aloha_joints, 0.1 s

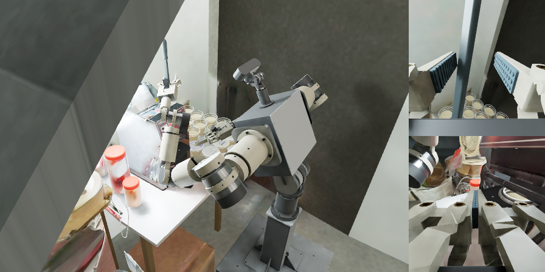R joints 156 -104 18 103 1 -55 -148, 335 101 246, 46 85 -25, 88 -48 0, 0. L joints -163 -100 133 -106 -17 46 -25, 560 29 507, 58 -81 11, -81 -55 21, 51. Camera -393 1072 1117, 48 -67 -56, -81 -58 0
[-2.847, -1.751, 2.319, -1.843, -0.292, 0.796, -0.439, 0.67, 2.730, -1.822, 0.306, 1.793, 0.017, -0.961, -2.583, 0.00]

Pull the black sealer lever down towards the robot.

[-2.832, -1.765, 2.291, -1.871, -0.347, 0.825, -0.344, 0.63, 2.730, -1.822, 0.306, 1.793, 0.017, -0.961, -2.583, 0.00]
